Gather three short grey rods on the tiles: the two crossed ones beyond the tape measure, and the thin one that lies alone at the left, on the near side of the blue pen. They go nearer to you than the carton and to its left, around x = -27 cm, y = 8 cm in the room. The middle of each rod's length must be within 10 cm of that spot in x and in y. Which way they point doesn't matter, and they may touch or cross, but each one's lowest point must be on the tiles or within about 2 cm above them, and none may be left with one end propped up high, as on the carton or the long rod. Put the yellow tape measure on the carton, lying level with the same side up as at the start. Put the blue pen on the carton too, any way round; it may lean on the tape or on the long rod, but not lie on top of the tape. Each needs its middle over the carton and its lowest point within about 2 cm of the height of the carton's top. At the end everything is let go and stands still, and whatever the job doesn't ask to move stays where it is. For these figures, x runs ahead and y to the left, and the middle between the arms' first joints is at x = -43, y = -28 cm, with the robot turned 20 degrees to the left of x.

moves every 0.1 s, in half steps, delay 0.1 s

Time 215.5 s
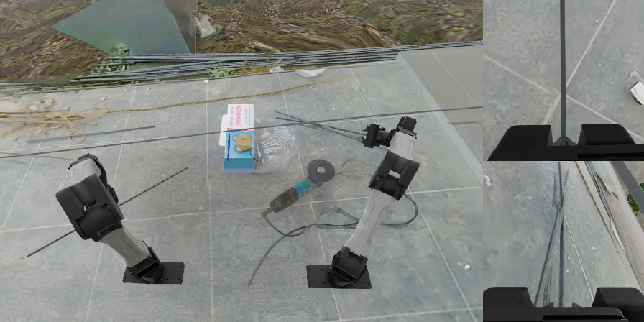C554 R626725456442548566519430568025 L370725360470593480444500583005

L495498504
L497498505
R504502498 L497500505
R504502498 L498500503
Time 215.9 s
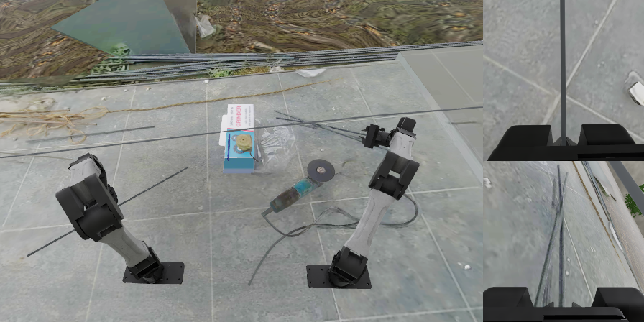C554 R625725457441546566519428567025 L370725361470593480444499583005

R504502498
R504504498
R504502498
R504502498
R504504498
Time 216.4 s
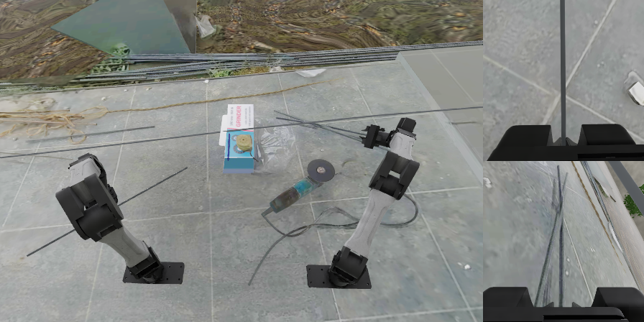C554 R625725457441546566519428567025 L370725361470593480444499583005

R502502497
hold
hold
hold
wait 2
